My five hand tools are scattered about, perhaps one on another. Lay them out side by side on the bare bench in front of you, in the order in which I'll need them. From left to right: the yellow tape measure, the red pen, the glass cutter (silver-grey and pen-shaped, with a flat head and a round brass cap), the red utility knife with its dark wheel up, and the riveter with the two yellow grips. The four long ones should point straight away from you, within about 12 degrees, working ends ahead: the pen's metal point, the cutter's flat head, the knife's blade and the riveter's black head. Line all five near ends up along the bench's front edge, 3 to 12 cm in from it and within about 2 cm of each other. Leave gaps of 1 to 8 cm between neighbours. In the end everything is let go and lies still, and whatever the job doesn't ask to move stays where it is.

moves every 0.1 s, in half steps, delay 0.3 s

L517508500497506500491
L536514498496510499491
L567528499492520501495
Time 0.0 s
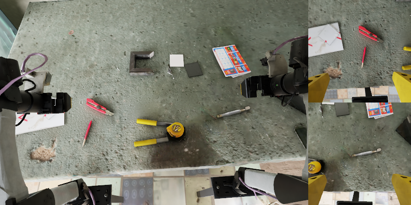C562 R585637336495588547600501508095 L410640325500590543600499504095

L591536496490526500500
L616544496489532502500
L627546497488534504500
L635550500487536505500
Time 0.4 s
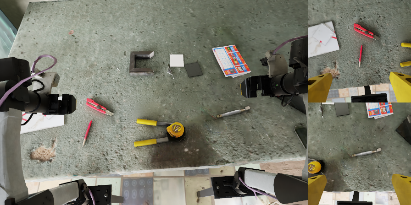C562 R585637336495588547600501508095 L417643324503592539600498496086

L635554503487536505500
L636562505485536507500
L637566507484536508500
L640564506486536510500
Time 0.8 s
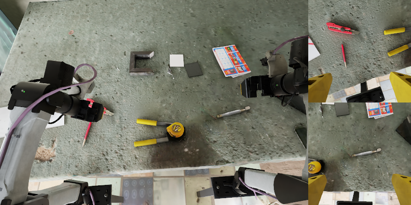C562 R585637336495588547600501508095 L440650323511595529596498471086

L642562507487536511500
L643554508490538510500
L646546512494538508500
L645546510493540510500
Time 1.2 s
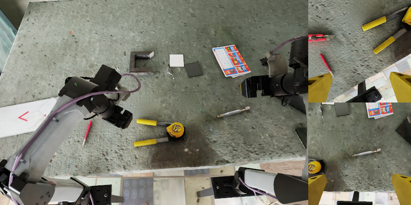C562 R585637336495588547600501508095 L463662321511598515586498449086

L645550507492542511500
L634550501491542513500
L621550495491540516500
L596542489491536516500
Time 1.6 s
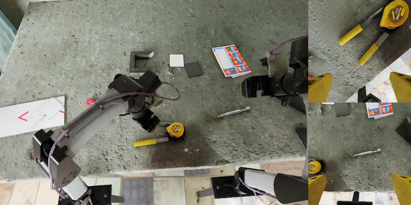C562 R585637336495588547600501508095 L488672323508599506572498431086

L577536488491532516500
L548528487491526516500
L531522488494520515500
L508516486494514515500
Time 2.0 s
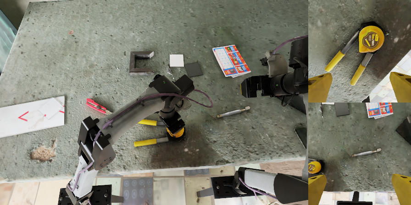C562 R585637336495588547600501508095 L511680324506600503557499418086

L493510485494508513500
L488506486495506511500
L488506489496504509500
L490506493497504508500
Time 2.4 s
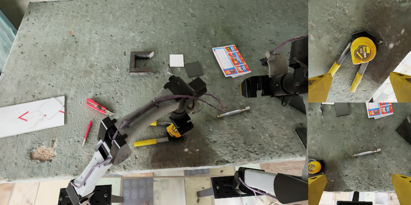C562 R585637336495588547600501508095 L518682324503600501550499413086

L493506495498504506500
L496506495499504504500
L498508496
L500506497
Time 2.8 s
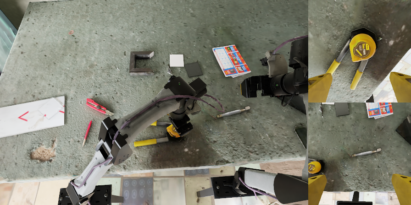C562 R585637336495588547600501508095 L517682323501600500549499413086

L500506497
L500506497
L498504499
L498504499
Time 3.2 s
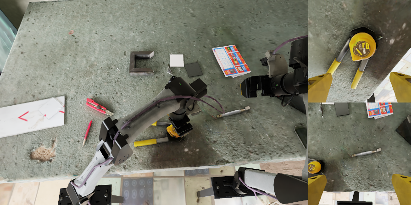C562 R585637336495588547600501508095 L517683323500600500548500412086

L498504499
L498504499
hold
hold
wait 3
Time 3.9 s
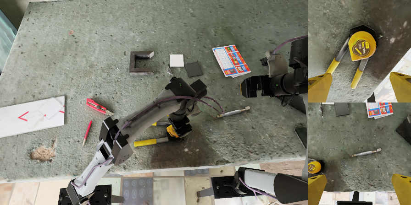C562 R585637336495588547600501508095 L516683322498600499548500412086

L510514503498492499500
L520530507498486499500
L526558508498482499500
L532578510500478497500
L527580507501482496500
L520576507503488495500
L517560507503492495500
L517544510503494492500
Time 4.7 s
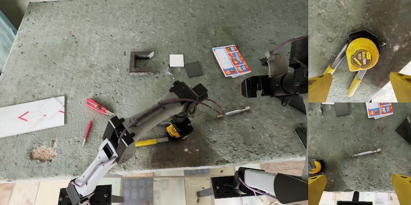C562 R585637336495588547600501508095 L519693323497600498553500415086

L519524511504494491500
L514520508503496492500
L509512504501496496500
L508504503
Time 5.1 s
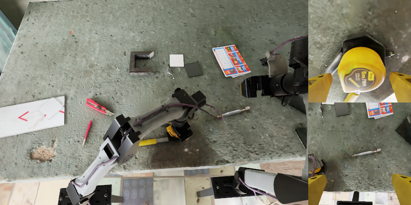C562 R585637336495588547600501508095 L519703323496600498555500417086

L506500502
L504500501
L504500501
hold
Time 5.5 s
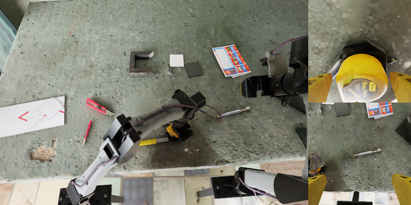C562 R585637336495588547600501508095 L520705323498600498556500417086

hold
hold
L502500501501500498460
L502500501501500498460
L500500500500500500460
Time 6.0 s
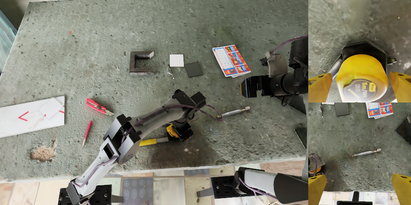C562 R585637336495588547600501508095 L520705323498600499557500418086

L500500500500500500460
L499500502500500500460
L499500502500500500460
L499480502
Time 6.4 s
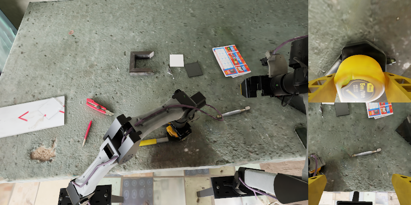C562 R585637336495588547600501508095 L520705323498600498557500418063

L499460502
L494422501
L490388497501502498490
L456388486500510500490
L422402472499516504490
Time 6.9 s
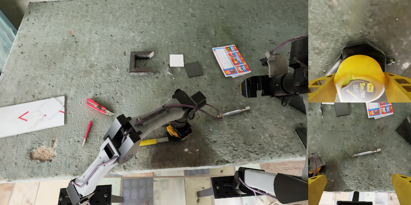C562 R585637336495588547600501508095 L521703324499600499557500418063

L374428453498528506490
L350434453501536498490
L339442457506542492490
L348450466509546484490
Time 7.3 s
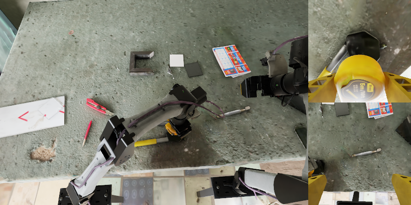C562 R585637336495588547600501508095 L516694321497600497553499415063

L357464467510550485490
L358472466509554487490
L368494468510552490490
L377512469509550491490
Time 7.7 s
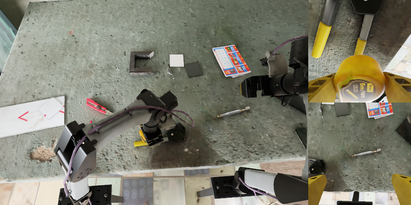C562 R585637336495588547600501508095 L488688311494600495539497408063

L410546478507542493490
L438572488507534493490
L473576503507526493490
L495570514511518491490
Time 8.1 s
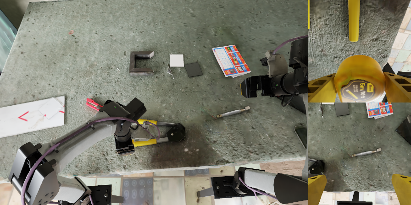C562 R585637336495588547600501508095 L467689304496600496523497403063

L510544524513512489490
L511532522511508491490
L507522517509504494490
L506518512506502495490
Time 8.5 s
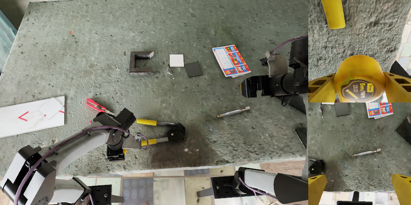C562 R585637336495588547600501508095 L457703300496600495510496401063

L501518508
L501518506
L499510504
L499502504
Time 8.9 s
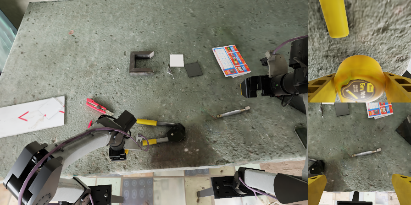C562 R585637336495588547600501508095 L459708302498600498508499400063

L499496504
L498496503
L499496502
L497496500
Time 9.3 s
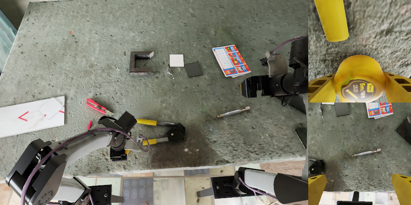C562 R585637336495588547600501508095 L459710302499600499508499400063

L497496500
L497496500
L499496502
L499496502
L499496502
hold
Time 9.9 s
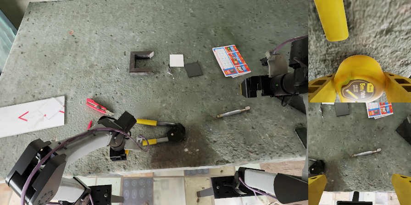C562 R585637336495588547600501508095 L459710302499600499508499400063

hold
hold
hold
hold
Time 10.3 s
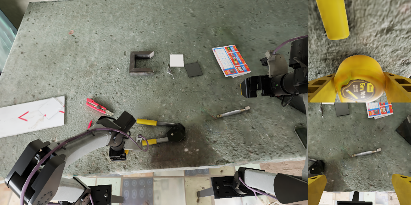C562 R585637336495588547600501508095 L458710302499600499508499400063

L501500498500500500518
L503500500500500500518
L501500498500500500517
hold
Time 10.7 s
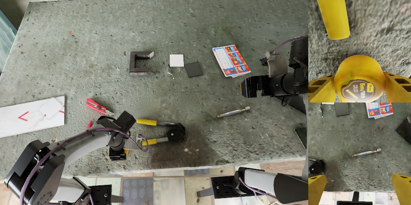C562 R585637336495588547600501508095 L458710302499600499508499400064

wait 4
L500480500
L500460500
L507428505
L515402510
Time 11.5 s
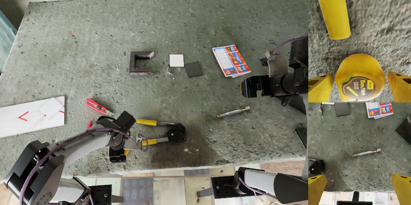C562 R585637336495588547600501508095 L458710302500600500508500400080

L535410523500504497461
L552430527497508498461
L582462541493512495479
L605486552490514493500
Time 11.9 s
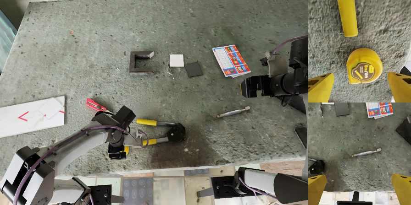C562 R585637336495588547600501508095 L460702304501600501508501400080

L626496564490516490500
L637494570493516485500
L635490569494516484500
L629492564493516483500
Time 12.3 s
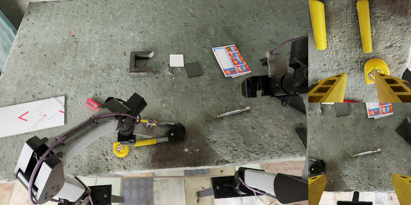C562 R585637336495588547600501508095 L473692314504600503502502400042

L609496550490516486500
L594500540490516490500
L571504521490514493500
L555504509489512495500
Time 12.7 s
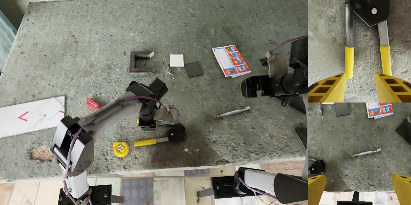C562 R585637336495588547600501508095 L494690328511599503495504400042

L532508496490510497500
L519510491490506497500
L511512488491506499500
L513512489491506499500
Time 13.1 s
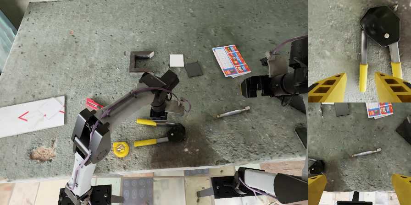C562 R585637336495588547600501508095 L504689335515599502491503400042

L511512491494504498500
L513510492494504498500
L512510494496504499500
L511506495
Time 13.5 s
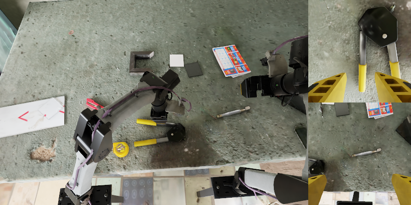C562 R585637336495588547600501508095 L505689334515599499490501401042

L506502499
hold
hold
hold
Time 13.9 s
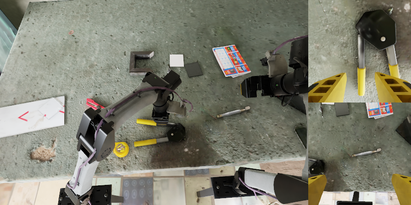C562 R585637336495588547600501508095 L506691333515599497488499401042

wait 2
L500520500
L501540498
L498570496
L501592496
L504592501
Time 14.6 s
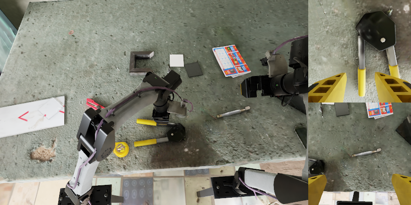C562 R585637336495588547600501508095 L507691333515599497488499401042

L508584506
L508566506503498495500
L508550506503498495500
L505536503
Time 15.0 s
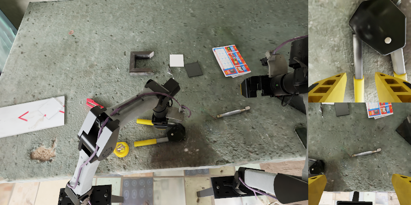C562 R585637336495588547600501508095 L505703332514599495488497401042

L505532503
L501526498
L498522496
L496518495
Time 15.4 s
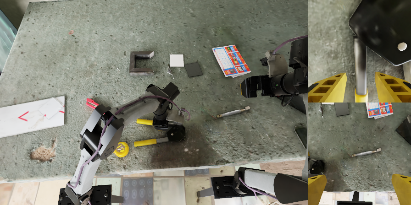C562 R585637336495588547600501508095 L506709333515599497488498401042

L495514494
L496514492
L495512494
L498508496
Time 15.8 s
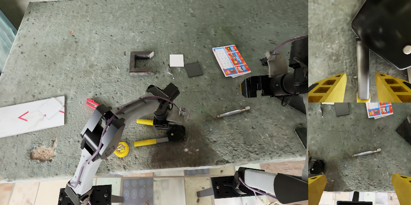C562 R585637336495588547600501508095 L507710333516599498488500401042

L500504497
hold
hold
hold
